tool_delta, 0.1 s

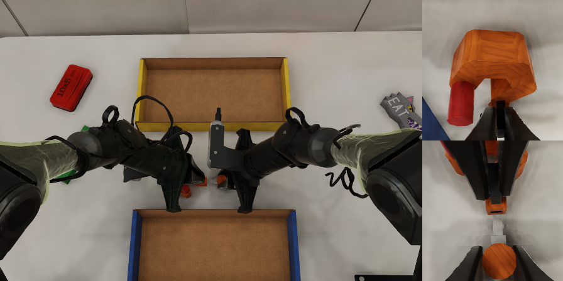R 9 836 275, -50 86 0, 1 1 100, 19. L -47 813 274, 54 84 1, -1 0 100, 5. Camera 857, -2 92 40, 100 2 0

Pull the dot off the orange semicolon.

R503501502500500500481 L500500500500500500495
